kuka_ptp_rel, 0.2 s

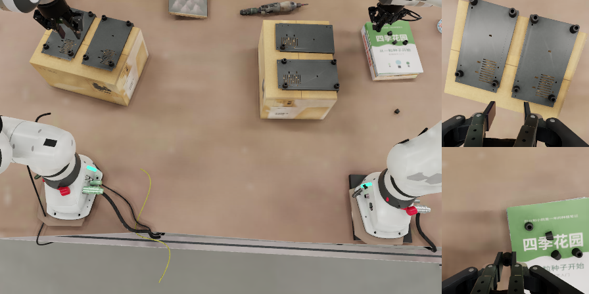R joints 0 21 0 -115 2 136 -2, 604 -525 125, 1 1 -100, 3 -100 -1, 16. L joints -9 -30 5 -148 3 118 -6, 378 509 294, 0 0 -100, 2 -100 0, 44. Camera -278 22 1205, 33 1 -94, 5 -100 1

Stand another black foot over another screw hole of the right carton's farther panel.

R: PTP_REL {A1 2.23, A2 -3.21, A3 1.02, A4 0.15, A5 -0.35, A6 -3.33, A7 3.47}
R: GRIP(0.5)
L: GRIP(43.7)
